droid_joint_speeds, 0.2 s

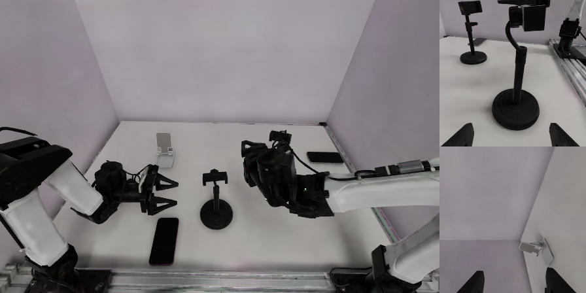R joints 67 87 50 20 50 94, 277 -68 249, 94 28 -18, -14 -18 -97, 57. L joints -21 99 16 70 62 8, 225 152 119, 10 -99 -12, -99 -11 5, 70. Camera -175 8 661, 75 0 -66, 1 -100 1

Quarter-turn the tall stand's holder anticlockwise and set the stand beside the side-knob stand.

[0.04, 0.05, 0.06, 0.04, 0.02, 0.06, 0.41, -0.05, 0.09, 0.05, 0.08, 0.07, 0.00, 0.26]
